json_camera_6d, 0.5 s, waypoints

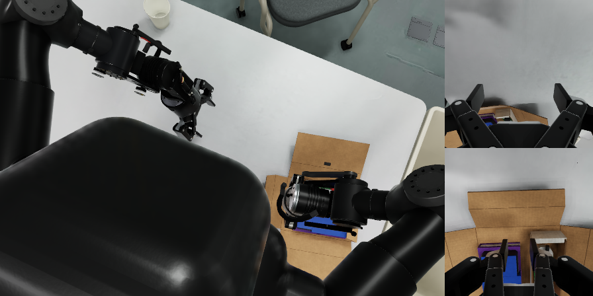R 182 146 956, 4 17 99, 20 -97 16, 31. L -44 -73 930, 36 30 89, 39 -91 15, 87. Camera 1047, 0 -16 -99
{"right": {"position": [0.182, 0.146, 0.956], "rotation": [-0.978, -0.195, 0.068, 0.204, -0.966, 0.157], "gripper": 0.031}, "left": {"position": [-0.044, -0.073, 0.930], "rotation": [-0.850, -0.290, 0.440, 0.388, -0.909, 0.151], "gripper": 0.087}}

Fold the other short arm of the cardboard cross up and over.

{"right": {"position": [0.086, 0.132, 0.972], "rotation": [-0.984, -0.176, 0.022, 0.177, -0.971, 0.158], "gripper": 0.030}, "left": {"position": [-0.044, -0.073, 0.930], "rotation": [-0.850, -0.290, 0.439, 0.389, -0.909, 0.152], "gripper": 0.087}}
